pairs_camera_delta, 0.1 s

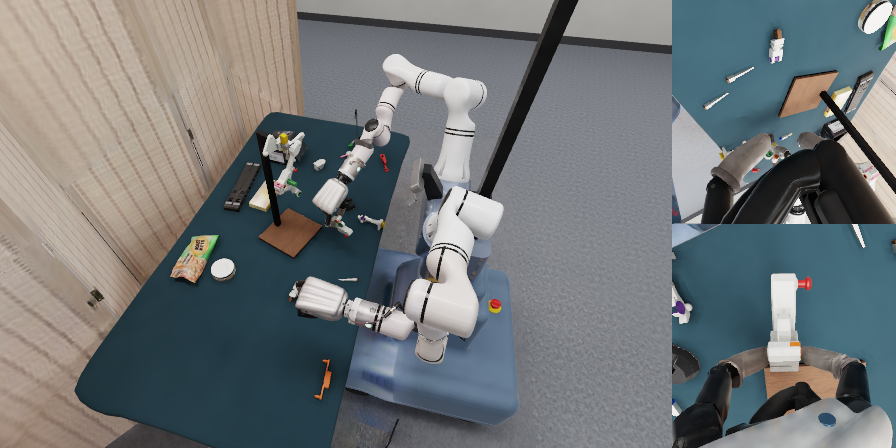R -2 -11 1217, 5 69 72, -60 60 -53, 24, tips 14 95 118, 4 120 150, -8 77 94, -25 82 78, -43 76 77. L -63 178 916, -20 -6 98, -85 -49 -20, 23, tips 18 96 115, 44 116 141, 34 76 79, 51 74 70, 61 81 51. Camera 1053, 0 -64 -76

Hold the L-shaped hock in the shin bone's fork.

R: position x=-1 y=+8 z=+48 rotation rx=+2.9 ry=+0.5 rz=+3.7 grip=-24 thumb thumb_x=+0 thumb_y=+0 thumb_z=+0 index index_x=+0 index_y=+0 index_z=+0 little little_x=+0 little_y=+0 little_z=+0 | L: position x=+4 y=+21 z=-4 rotation rx=-0.1 ry=+3.1 rz=-2.1 grip=+6 thumb thumb_x=+0 thumb_y=+0 thumb_z=+0 index index_x=+0 index_y=+0 index_z=+0 middle middle_x=+0 middle_y=+0 middle_z=+0
